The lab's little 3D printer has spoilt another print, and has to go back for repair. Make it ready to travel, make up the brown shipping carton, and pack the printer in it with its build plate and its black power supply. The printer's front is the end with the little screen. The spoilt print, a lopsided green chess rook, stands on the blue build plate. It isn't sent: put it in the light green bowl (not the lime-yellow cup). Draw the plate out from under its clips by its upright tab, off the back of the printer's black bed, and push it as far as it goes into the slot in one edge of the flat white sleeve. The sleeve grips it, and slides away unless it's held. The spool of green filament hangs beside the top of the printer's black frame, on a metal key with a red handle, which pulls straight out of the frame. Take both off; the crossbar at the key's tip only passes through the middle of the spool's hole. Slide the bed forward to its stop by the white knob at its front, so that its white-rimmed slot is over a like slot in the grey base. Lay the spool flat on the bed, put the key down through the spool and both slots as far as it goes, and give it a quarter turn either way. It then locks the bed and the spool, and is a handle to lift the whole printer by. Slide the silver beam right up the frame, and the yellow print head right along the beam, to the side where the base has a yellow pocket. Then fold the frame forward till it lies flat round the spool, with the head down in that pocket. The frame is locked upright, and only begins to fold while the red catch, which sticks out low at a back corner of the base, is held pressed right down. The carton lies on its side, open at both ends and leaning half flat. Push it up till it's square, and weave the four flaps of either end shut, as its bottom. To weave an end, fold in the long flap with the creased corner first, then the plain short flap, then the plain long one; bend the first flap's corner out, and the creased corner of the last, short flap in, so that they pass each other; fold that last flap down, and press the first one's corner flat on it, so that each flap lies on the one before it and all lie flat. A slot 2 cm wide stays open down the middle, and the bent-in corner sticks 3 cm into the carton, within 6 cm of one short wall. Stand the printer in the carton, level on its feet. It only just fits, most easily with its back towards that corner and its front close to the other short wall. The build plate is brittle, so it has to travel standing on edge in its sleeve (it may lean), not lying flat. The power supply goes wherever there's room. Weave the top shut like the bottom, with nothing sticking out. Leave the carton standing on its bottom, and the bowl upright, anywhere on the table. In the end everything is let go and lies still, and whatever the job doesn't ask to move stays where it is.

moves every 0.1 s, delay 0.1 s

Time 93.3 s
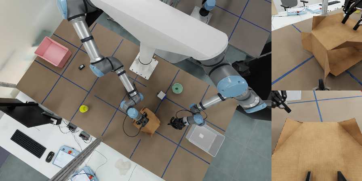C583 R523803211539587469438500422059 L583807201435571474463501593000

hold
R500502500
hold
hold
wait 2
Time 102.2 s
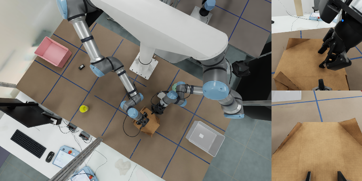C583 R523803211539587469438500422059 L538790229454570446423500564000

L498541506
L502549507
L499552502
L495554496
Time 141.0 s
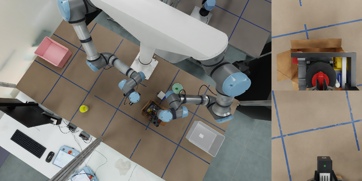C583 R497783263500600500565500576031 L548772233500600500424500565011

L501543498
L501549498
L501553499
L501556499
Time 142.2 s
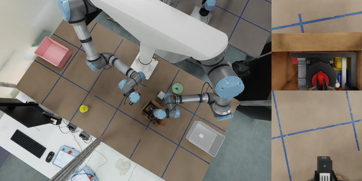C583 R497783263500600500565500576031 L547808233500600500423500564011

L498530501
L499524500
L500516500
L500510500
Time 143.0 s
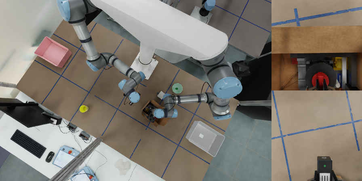C583 R497783263500600500565500576031 L546817233500600500423500564011

hold
hold
hold
L500500500500499499518
L500499500500499499518
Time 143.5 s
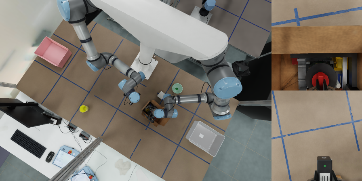C583 R497783263500600500565500576030 L546818233500600500423500564011

L500499500500499499518
L500500500500499500518
L500500500500500500509
hold
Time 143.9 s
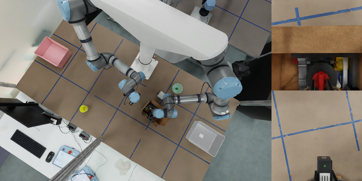C583 R497783263500600500565500576030 L547818233501600500423500564029

L499488500
L499476500
L499453500
L500434500
R508501495 L504428500500502501500
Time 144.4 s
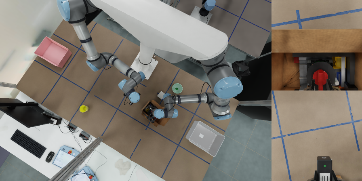C583 R497783263500600500565500576030 L546812233501600500423500564029

R517503489 L508429500500503502500
R535505478 L520442498499507504500
R551507468 L531455497499511505500
R564509461500498500490 L551471494499517508500
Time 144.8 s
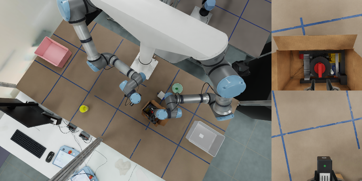C583 R500784261500600500565500576030 L548796233499600500425499566029

R573511455 L567484492499523511500
R574511455 L573494493499526513500
R573510456 L575500494499528514500
R563508463 L571504498499529514500
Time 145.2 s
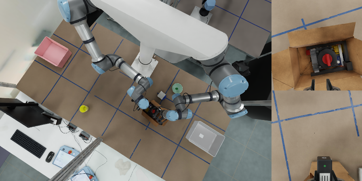C583 R516786250500600500565500576030 L562791231491600500437494577029

R553507469 L566507501499529514500
R540505478 L568516508498535517510
R530503484500499500490 L571524515498541520510
R520501490 L568534526498548523518
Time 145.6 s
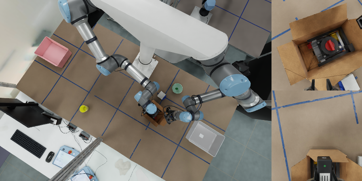C583 R529789243499600500564500577030 L578793231479598503459488591029

R513500495 L564542537498553525518
R508500498 L549546545498552525514
R505499499 L536548551498550524513
R504499500 L520547552498544522506
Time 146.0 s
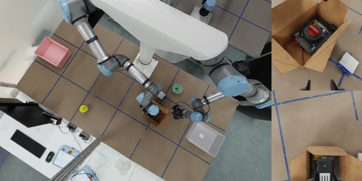C583 R532789241499600500564500577030 L592803239463592513502486599046

R503499500 L507545552498539519505
R503499500 L494547556498536518500
R502499500 L484550560499535517500
L480546555499531515500
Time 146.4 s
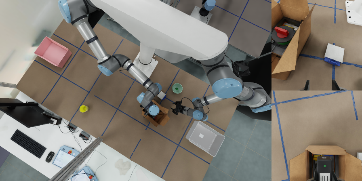C583 R532789241499600500564500577030 L595814251455585526538491592052

L480541550499527513500
L484532539499520510500
L488523529499515508500
L492515519500509505500
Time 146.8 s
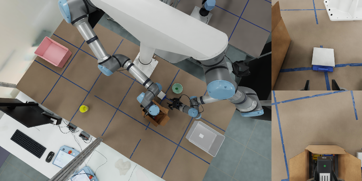C583 R533789241499600500564500577030 L590823262453581535557497582052

L495509511500505503500
L498505506500503502500
L499503503
L500501502
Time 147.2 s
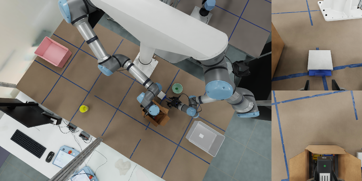C583 R533789241499600500564500577030 L588827267453579539563500578052

hold
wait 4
R500512500 L495508504
R501524500 L491516508
R502546500 L487522511
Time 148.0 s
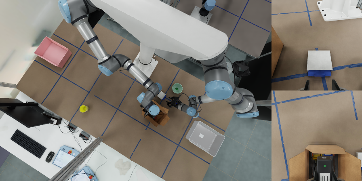C583 R533789241500600500564500577030 L588827267452579539564500577052

R503567500 L485526513
R504572501 L486524512
R503571501 L488520510
R504560501 L492514507
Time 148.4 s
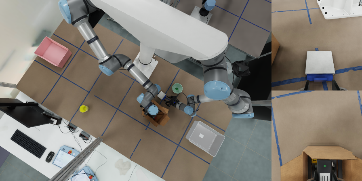C583 R533800240499600500564500577030 L585832270452579539564500577052

R504549500500499499490 L495508504
R503538500 L497504502500500500465
R503529500 L499502501500500500465
R503518501 L499501500500500500465
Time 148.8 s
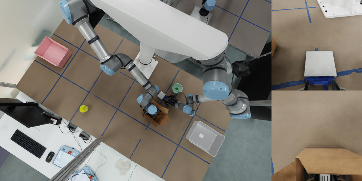C583 R533815240500600500564500577030 L583836271452579539564500577052

R503510501
R503505501499499500514 L499500500500500500479
R503502501499499500512 L500500500500500500486
R503501501500499500512 L500500500500500500486
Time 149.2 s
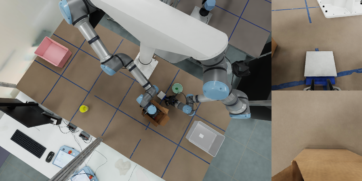C583 R533819240500600500563500577030 L583836272452579539564500577030

R502501501500499500512 L500500500500500500486
hold
hold
hold
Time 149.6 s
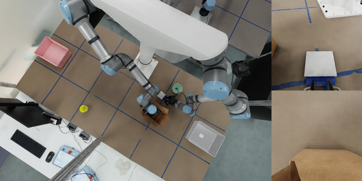C583 R534819241500600500563500578042 L583836272452579539564500577030

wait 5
R500488500 L500488500
R500476500 L500476500
R500451500 L501455497500500499490
R497434500 L503438495499500498490
R494422499500504499500 L505429487497500496490
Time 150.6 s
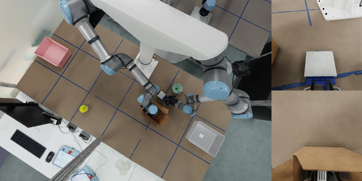C583 R535813241500600500562500578042 L583831271452579539564500577030

R492416499499507497500 L507426480495500494490
R484424497497519492500 L510422468492500491490
R477434495495530487500 L513419459490500488490
R470443493494542481500 L515417452488500486490
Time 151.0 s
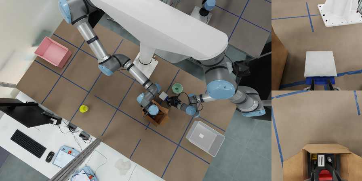C583 R534794240503600499567499574042 L584814267456583536564500577030

R465449491494549476500 L516416449487500484490
R461451490496554472500 L515423452487500485490
R459451489497555469500 L513430456488500486490
R457450489501556467500 L511438459488500486490
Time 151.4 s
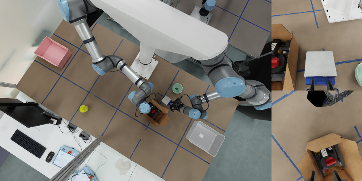C583 R527781237519598490589487544042 L587795254468591526564500577030

R455449488503555465500 L509443461489500486490
R455449488507552463500 L506441453485500482490
R455449488509550462500 L503437445482500478490
R460455490510542466500 L499443444480500477490
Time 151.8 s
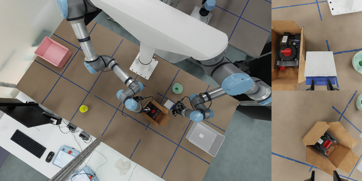C583 R517769234539590478592460500042 L589781244480597516564500577030

R464461492510535470500 L498449446480500476490
R472471495508525477500 L492458446478500474490
R479479496506518483500 L486467446476501472490
R486487498504511489500 L479481450476501472490
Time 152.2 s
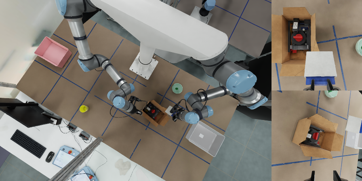C583 R509759231552580470574440469042 L588769230500600500564501577030

R491493499502506494500 L473494455476501472490
R494497500501503497500 L469507464478501474490
R496499500 L468518471480500477490
R497500500 L461533477480501477490
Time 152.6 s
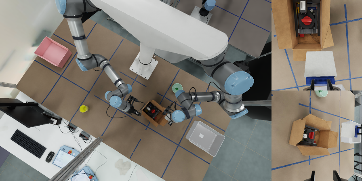C583 R507756231556577468567436463042 L583767218523595481564500577030

R497500500 L455546481480501477490
R497500500 L456548485482501479490
R498500500 L459547488484501481490
L467537492488500486490
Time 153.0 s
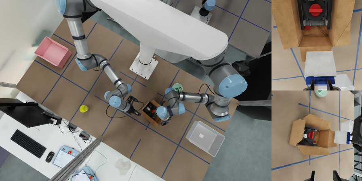C583 R506756231556577468567436463042 L573776213540585466565500576030

L476528494491500490490
L484518497494500494490
L491511498496500496490
L495506499498500498490
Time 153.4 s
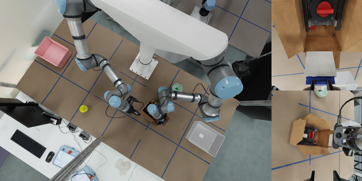C583 R506756231556577468567436463042 L567783211548578460565500576030

L498503500
hold
hold
hold
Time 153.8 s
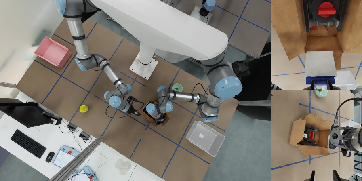C583 R506756231556577468567436463042 L566785211549577458565500576030

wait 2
L500511499
L500523499
L500542498
L500557498500501500490
L500564498501501501490
L500566498
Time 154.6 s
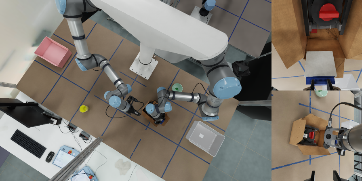C583 R506756231556577468567436463042 L566793211549577458565500576030

L501558498502501502490
L501550498503501503490
L502541498504500505490
L503535498505500506490
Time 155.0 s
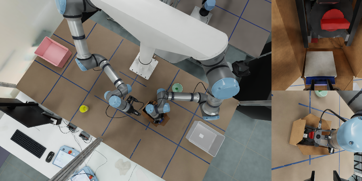C583 R506756231556577468567436463042 L565807210547578459566500576030

L503529498506500506490
L503524498505500506490
L502516498504500504490
L501509499503500503490
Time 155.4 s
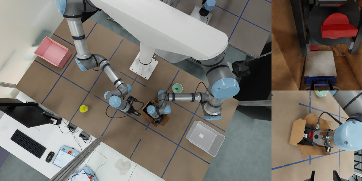C583 R506756231556577468567436463042 L566815210543582462566500576030

L501505499502500502514
L501502499501500501512
L501502499501500500512
L501502499500500500512
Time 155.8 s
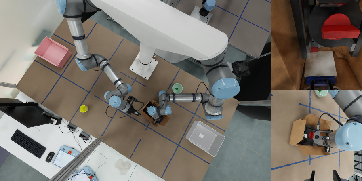C583 R506756231556577468567436463042 L566817210542583464566500576033

L501501499500500500506
hold
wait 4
L496489504
L492478507
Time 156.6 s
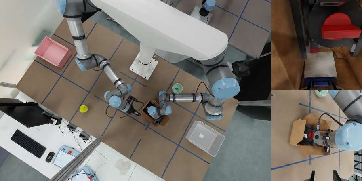C583 R506756231556577468567436463042 L566817210542583464566500575042

L489459511500503501500
L486444513501506502500
L494429509501516505500
L503419503502525508500
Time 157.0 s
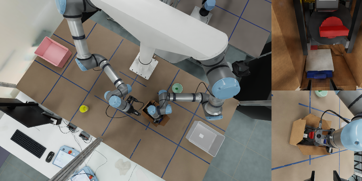C583 R506756231556577468567436463042 L564809212540584463567500574042

L512418498503533510500
L517420494503537512500
L521429492503543514486
L524437491503547515486
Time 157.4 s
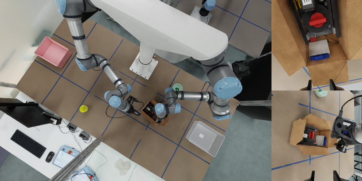C583 R506756231556577468567436463042 L566790211524587457583505556042

L527455490504553517472
L530468490504557518472
L530490491504558519472
L532507491504558519474
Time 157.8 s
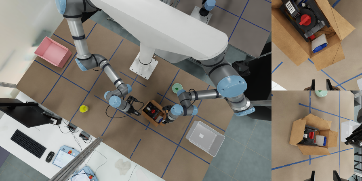C583 R506756231556577468567436463042 L572779208493590457597516518022

L531527493503554517485
L531542493503550516486
L530558494502547515500
L529570494503545514500
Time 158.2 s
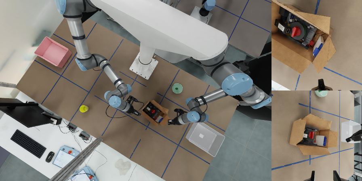C583 R506756231556577468567436463042 L578784206463588470592531475001

L521569495502537512500
L513564496502530510500
L502548500501520507500
L492534502501512504500
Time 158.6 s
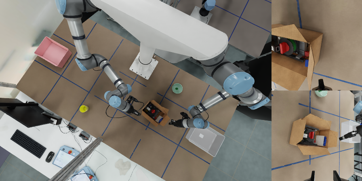C583 R506756231556577468567436463042 L583799204448584485577539450000

L482511511501506502500
L476492517500503501500
L471481523
L468476527
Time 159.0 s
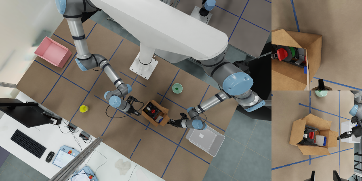C583 R506756231556577468567436463042 L582806205444582491571542443000

L475480523
L481486519
L493491517
L504494516
